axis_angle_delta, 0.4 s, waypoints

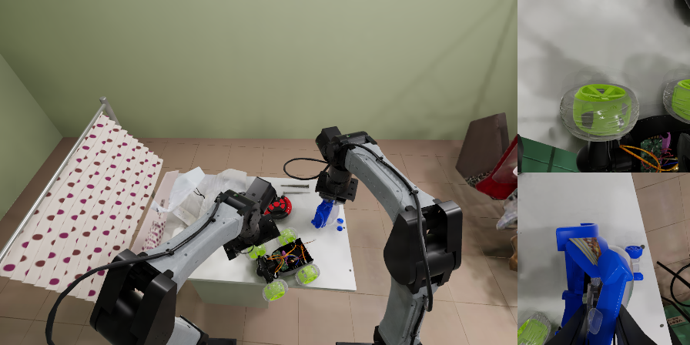R 372 -138 140, 11 -8 -99, -33 -94 3, 18. L 256 91 99, 19 -7 -98, 42 -89 15, 97. Camera -84 54 788, 65 3 -76, 3 -100 -1

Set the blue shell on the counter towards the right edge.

right position: 1.6 0.4 -1.4; rotation: 0.34 -0.90 0.27 1.7; gripper: 0.0
left position: 0.0 0.0 0.0; rotation: -0.47 0.27 0.84 0.1; gripper: 9.8
